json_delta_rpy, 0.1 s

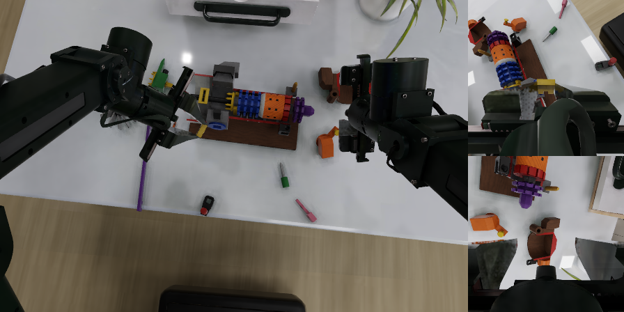R 460 -168 211, 55 11 -83, 82 14 56, 69. L 401 93 182, -1 -60 -80, -85 43 -32, 25. Camera 207 12 773, 24 2 -97, 7 -100 0

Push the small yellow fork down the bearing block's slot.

{"right": {"grip": 0.83}, "left": {"position": {"x": 15.0, "y": 2.8, "z": 2.5}, "rotation": {"roll": -2.1, "pitch": 4.0, "yaw": 3.8}, "grip": 0.00}}
